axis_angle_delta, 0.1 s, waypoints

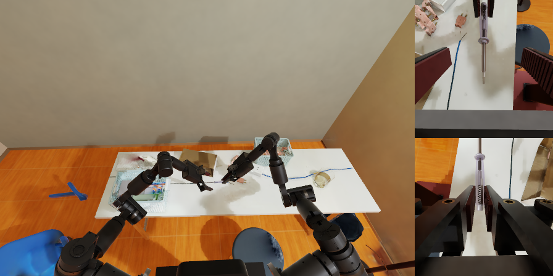R 463 -110 219, -4 51 -86, 100 10 1, 11. L 452 -28 221, 5 -60 -80, -100 -9 0, 86. Camera -77 13 1198, 67 -3 -75, -4 -100 0

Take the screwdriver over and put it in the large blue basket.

right position: 0.0 0.0 0.0; rotation: -0.63 -0.34 0.70 0.2; gripper: 0.0
left position: 0.1 0.0 -0.1; rotation: 0.36 -0.49 0.80 0.2; gripper: 4.6
